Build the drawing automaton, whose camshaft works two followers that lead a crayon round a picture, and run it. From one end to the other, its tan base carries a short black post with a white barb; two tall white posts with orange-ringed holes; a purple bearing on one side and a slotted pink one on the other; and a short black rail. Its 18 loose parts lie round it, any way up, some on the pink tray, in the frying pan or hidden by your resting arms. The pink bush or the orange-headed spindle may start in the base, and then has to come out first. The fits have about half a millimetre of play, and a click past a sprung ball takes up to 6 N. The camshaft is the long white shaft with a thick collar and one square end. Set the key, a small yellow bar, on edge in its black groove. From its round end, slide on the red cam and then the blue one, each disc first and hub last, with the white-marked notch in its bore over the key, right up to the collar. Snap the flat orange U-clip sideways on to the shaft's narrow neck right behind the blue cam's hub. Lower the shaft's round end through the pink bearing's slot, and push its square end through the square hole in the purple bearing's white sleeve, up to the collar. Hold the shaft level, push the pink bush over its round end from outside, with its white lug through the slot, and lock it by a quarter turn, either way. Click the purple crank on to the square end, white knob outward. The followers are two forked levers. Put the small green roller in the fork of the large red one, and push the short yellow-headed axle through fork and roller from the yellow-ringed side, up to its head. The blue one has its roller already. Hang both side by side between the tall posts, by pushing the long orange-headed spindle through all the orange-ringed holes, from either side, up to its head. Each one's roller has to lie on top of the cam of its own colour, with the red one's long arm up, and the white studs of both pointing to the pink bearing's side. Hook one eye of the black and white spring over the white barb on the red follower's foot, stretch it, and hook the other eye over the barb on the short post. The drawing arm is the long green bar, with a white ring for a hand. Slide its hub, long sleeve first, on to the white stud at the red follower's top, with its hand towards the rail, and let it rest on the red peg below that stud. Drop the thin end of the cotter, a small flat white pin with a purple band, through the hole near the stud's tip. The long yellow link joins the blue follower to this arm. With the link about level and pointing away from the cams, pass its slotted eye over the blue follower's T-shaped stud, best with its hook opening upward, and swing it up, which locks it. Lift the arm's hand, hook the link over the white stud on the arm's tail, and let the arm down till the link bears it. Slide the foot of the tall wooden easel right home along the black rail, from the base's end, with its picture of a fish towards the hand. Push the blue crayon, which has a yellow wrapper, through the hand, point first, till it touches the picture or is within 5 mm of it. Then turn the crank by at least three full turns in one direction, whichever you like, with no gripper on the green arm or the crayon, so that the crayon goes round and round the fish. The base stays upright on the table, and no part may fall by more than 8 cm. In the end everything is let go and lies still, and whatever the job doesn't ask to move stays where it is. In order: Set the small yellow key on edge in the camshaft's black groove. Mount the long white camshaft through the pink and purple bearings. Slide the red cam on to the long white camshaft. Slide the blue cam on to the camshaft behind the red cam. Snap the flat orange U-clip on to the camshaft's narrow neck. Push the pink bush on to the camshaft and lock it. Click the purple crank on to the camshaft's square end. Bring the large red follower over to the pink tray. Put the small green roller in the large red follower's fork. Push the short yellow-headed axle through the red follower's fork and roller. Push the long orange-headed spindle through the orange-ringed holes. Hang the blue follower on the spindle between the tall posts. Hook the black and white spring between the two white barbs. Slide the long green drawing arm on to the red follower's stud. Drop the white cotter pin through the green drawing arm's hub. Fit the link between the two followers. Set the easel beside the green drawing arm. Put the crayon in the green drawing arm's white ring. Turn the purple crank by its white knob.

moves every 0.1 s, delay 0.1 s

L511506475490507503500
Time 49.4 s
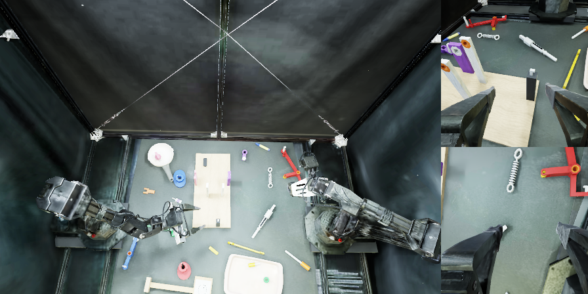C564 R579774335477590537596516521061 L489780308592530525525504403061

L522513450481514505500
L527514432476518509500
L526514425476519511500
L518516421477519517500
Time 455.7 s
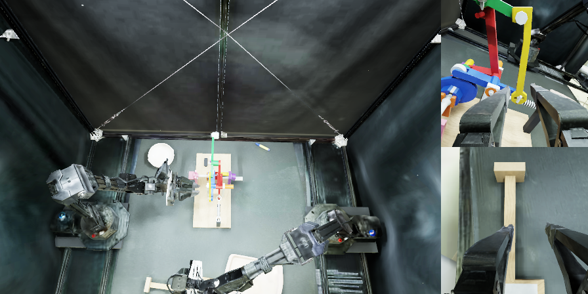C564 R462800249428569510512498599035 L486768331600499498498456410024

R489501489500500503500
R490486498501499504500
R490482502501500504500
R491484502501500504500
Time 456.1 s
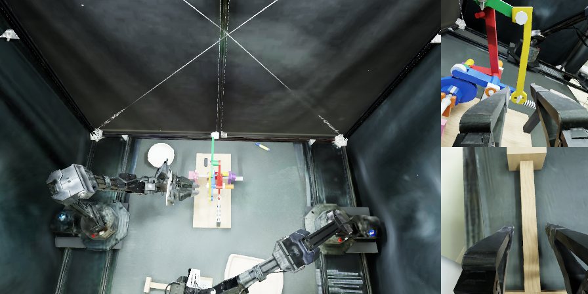C564 R460807244429569510514500599035 L486768331600499498498456410024

R491483502501499504500
R494486501500499503500
R496489500
R496490502
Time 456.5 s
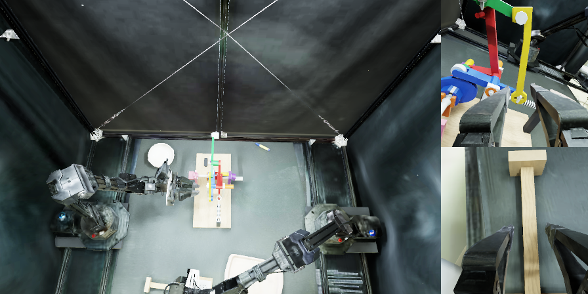C564 R459806244427568510513499599035 L486768331600499498498456410024

R497492501
R498494501
R499493500
R499494499
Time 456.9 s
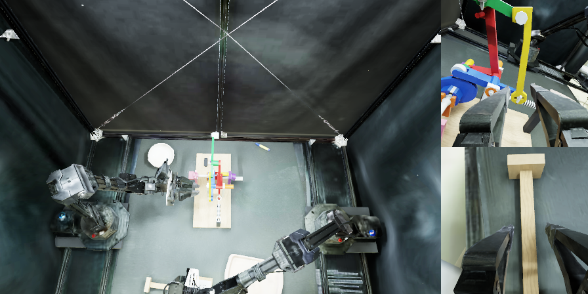C564 R459805245427567510513499599035 L486768331600499498498456410024

R499496499
hold
hold
hold
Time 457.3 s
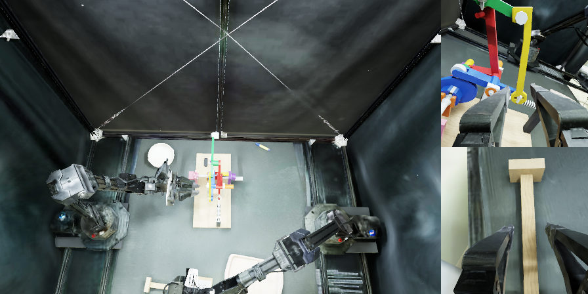C564 R458804245426567510513499599035 L486768331600499498498456410024

hold
R490509502501500501500
R479517504
R477527506
R481534508
R488529505
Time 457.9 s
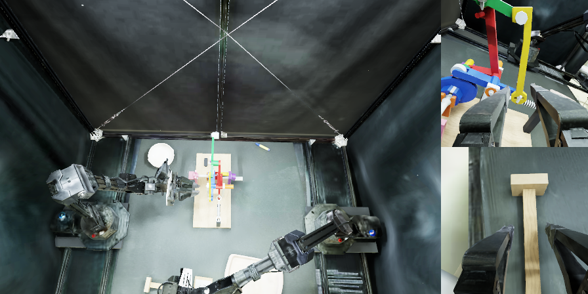C564 R452805245424565510512500599035 L486768331600499498498456410024

R493524502
R498519500
R501516500
R502516501
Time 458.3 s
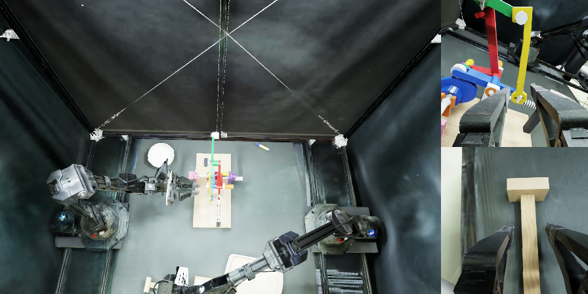C564 R448807246424565510513500599035 L486768331600499498498456410024

R502516501
R503516501
R503517501
R503511500
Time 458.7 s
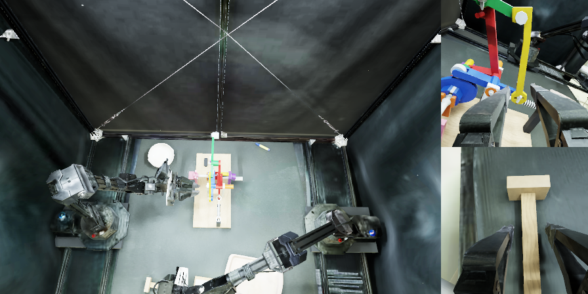C564 R448809246425565510513500599035 L486768331600499498498456410024

R502509501
R501503500
R501503500
R501503500
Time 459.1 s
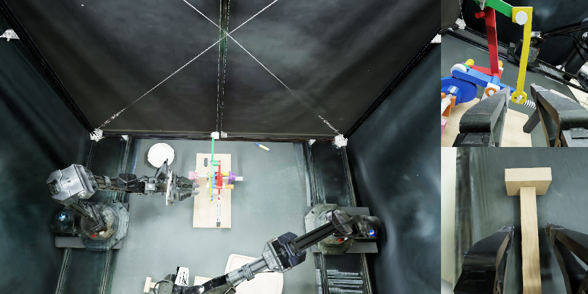C564 R449811246425566510513499599035 L486768331600499498498456410024

hold
hold
hold
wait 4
R500500500500500500465
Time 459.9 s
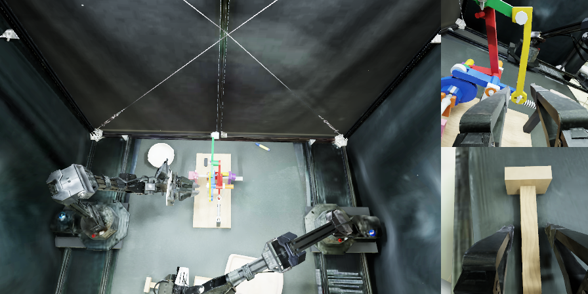C564 R449811246426566510513499599035 L486768331600499498498456410024

R500500500500500500465
R501488500500500500478
R500476501500500500483
R500466499499500500483
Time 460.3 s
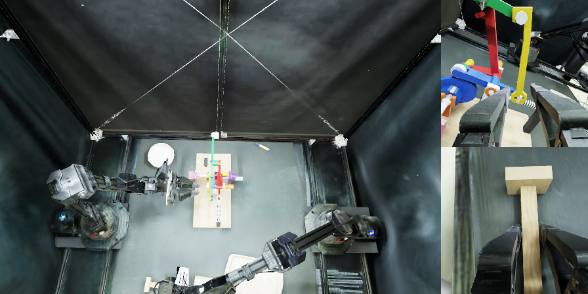C564 R449811247426566511513498599018 L486768331600499498498456410024

R498454499499500502483
R496457497498500503490
R493460497498500505490
R493466497497500505490
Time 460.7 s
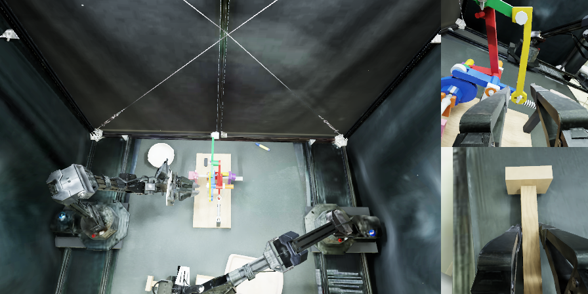C564 R451809247429569512513496599018 L486768331600499498498456410024

R493469497498499505490
R493469497498499505490
R493469497498500506490
R494474497498500505490
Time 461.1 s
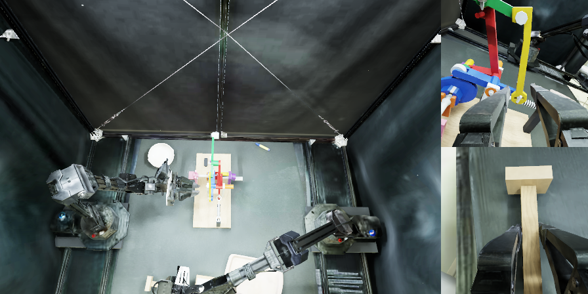C564 R450806247428569512513497599018 L486768331600499498498456410024

R496484498499500503490
R498494499
hold
hold
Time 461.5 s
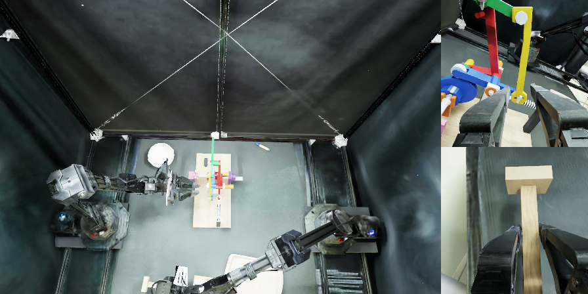C564 R449800247426566511513499599018 L486768331600499498498456410024

hold
R501502502
R500501500
R501474505499501500490 L495505516504501507510
R503448509498503500490 L490508533508502514510
R507430520495507501490 L486510548511502518515
R510428532492511501490 L485511550513503520510
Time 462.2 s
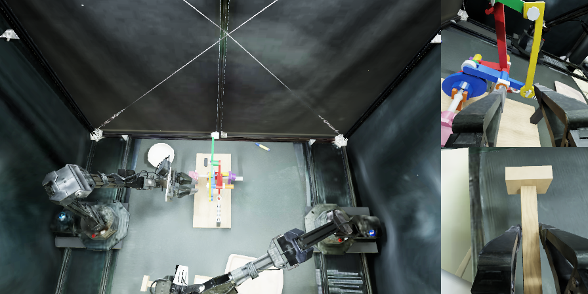C564 R450791248426567511515500599018 L484771337599510495500459409036

R517437545491515501490 L485512547513504520515
R523448553490518499490 L486512546514504520511
R530457556489519499490 L487513546513504519513
R535461555488519499490 L488515545513504518508
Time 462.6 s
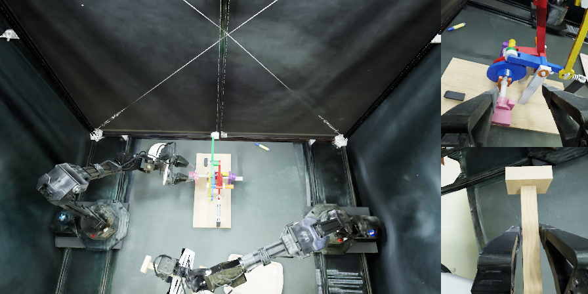C564 R455765262427566516532513594018 L479776352594534493503471404054

R540465553488518499490 L490520543511503517500
R544468553489518499490 L492522541510503516500
R548473550489518499490 L494527539509502515500
R551476549489519500490 L496528537509502514500
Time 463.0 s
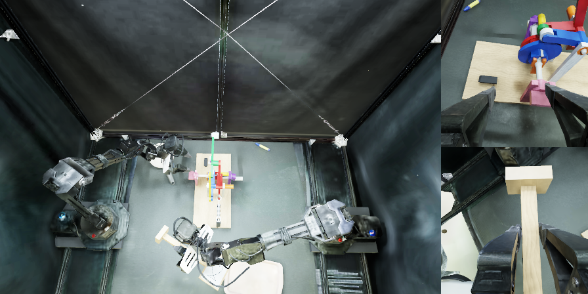C564 R469747280429567522552528581018 L476783365585553493502484401060

R555483547489519499490 L499532534508502513500
R557486546489519499490 L501534531508502511500
R561491544489519499490 L503537529507501510500
R562497542489520499490 L504539527506501509500
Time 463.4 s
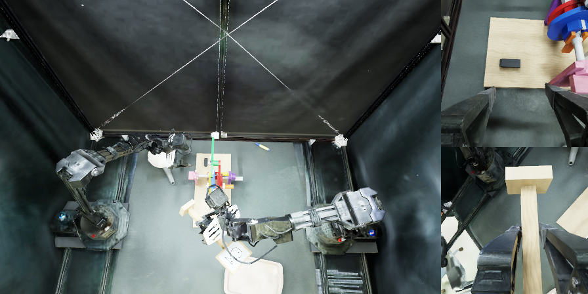C564 R488734296432568528567542561018 L475795375575566495501492400060

R565502539489520499490 L504525518505501505500
R566507537488520499490 L504510510504501502500
R566515533488520499490 L504500505
R565521531488521498490 L504497504
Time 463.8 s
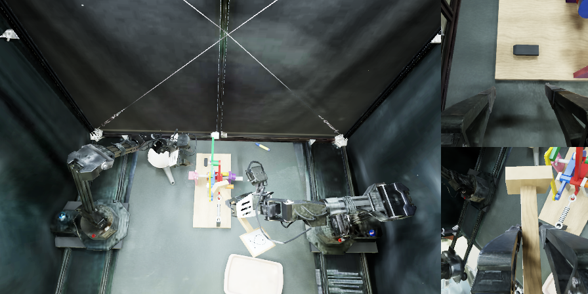C564 R512727310435569533576555534018 L475804380571571497500496400060

R555528532488524496490 L504498503
R547533533487527494490 L503497503
R532538539486531490490 L502499501
R522540542484533488490 L503499501
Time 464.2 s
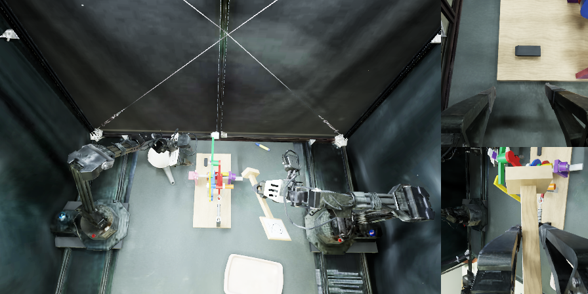C564 R533728321444572540579561500018 L475804380571571498500497400060

R509545549483537485490 L502499501
R499545554482540484490
R495547559481542483490
R495551563480543483490
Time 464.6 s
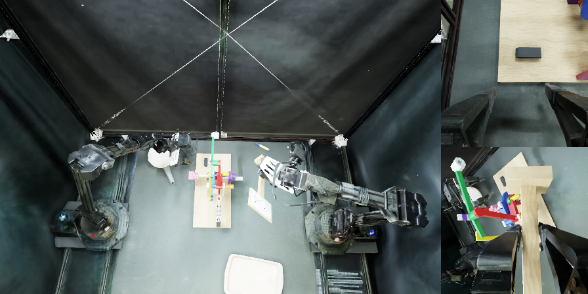C564 R539737338471585543572549451018 L476804381571571498500497400060

R501555565480544483490
R506557566480545484490
R514560563481544484490
R520563560481542484490
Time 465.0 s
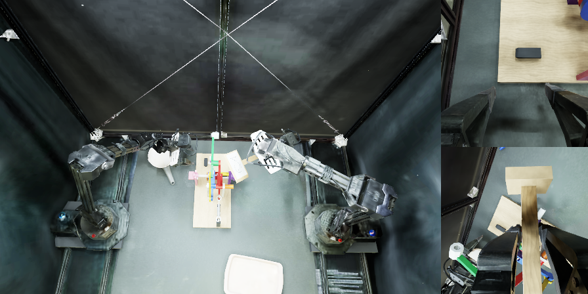C564 R540750361503595530538527411018 L476803381571570498500497400060

R525563556481541485490
R529563553481540486490
R520566538485529489490
R510569524488518491490
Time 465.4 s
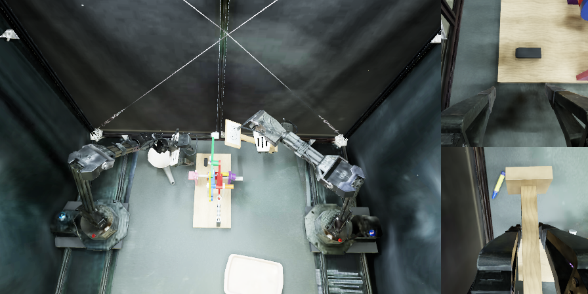C564 R549766381523597505492507401018 L476804381571570498500497400060

R490565508492507494490
R478560500494501495490
R468549497496498496490
R462541495496497496490
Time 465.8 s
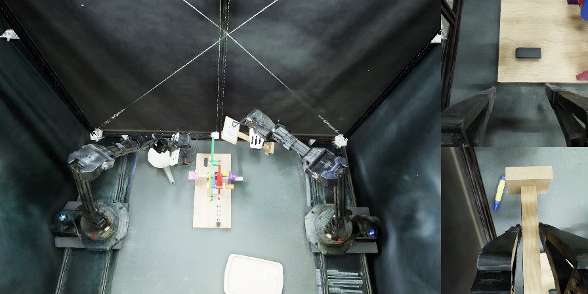C564 R546782386526597498482503402018 L476804381571570498500497400060

R459533495496497497490
R457528495496497499490
R456525492497498504490
R458522492498499508490
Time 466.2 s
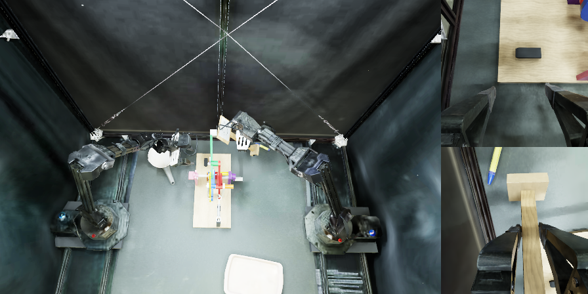C564 R533787388524597499484503401018 L476804381571570498500497400060

R463519495499500513490
R466518496499501516490
R468517497500502518490
R470514495500502518490
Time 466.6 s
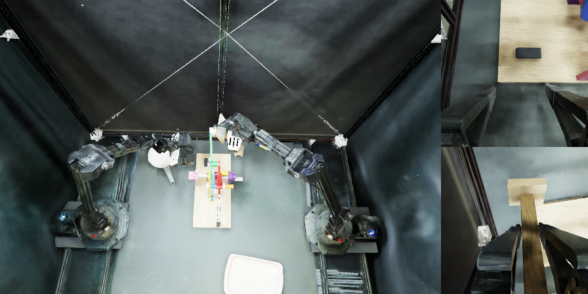C564 R520789389505600502483502401018 L476804381571570498500497400060

R470508495501502520490
R471507495501502520490
R472508496501502521490
R475509498502501521490
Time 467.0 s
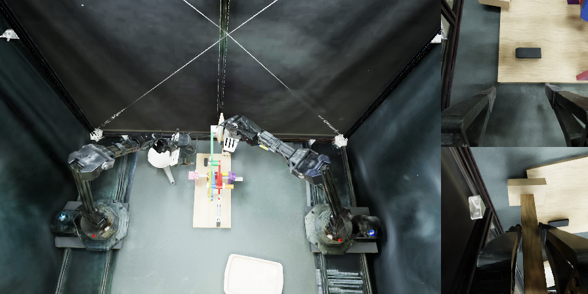C564 R509789390479598506480502402018 L476804381571570498500497400060

R477507501502502521490
R478507503502502521490
R481509503501500519490
R481512501500498518490
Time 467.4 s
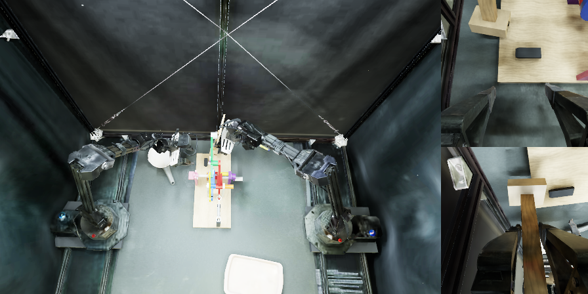C564 R499788391454588512480503402018 L476804381571570498500497400060

R482513499499494515490
R482513498498491514490
R484519495497489512490
R480523491497487511490
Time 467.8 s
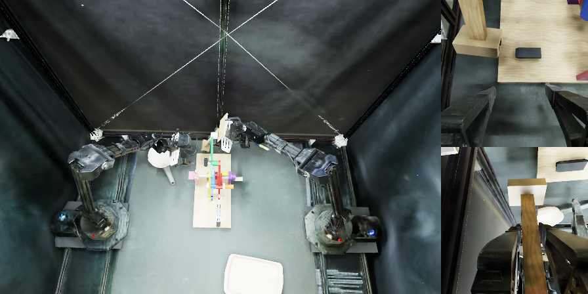C564 R493785393435576510488503401018 L476804381571570498500497400060

R481524486497491506490
R483523481496494502490
R484520479496495500490
R484520479497495499490
